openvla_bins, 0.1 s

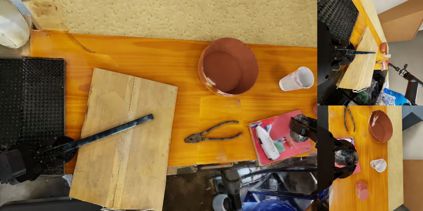R 426 49 950, -29 -34 89, 95 1 31, 50. L -225 104 794, 67 -21 71, 36 93 -6, 16. Camera 858, 30 -18 -94

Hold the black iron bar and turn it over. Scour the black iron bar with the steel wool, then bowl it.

111 127 115 133 126 112 22 128 128 128 128 128 128 0
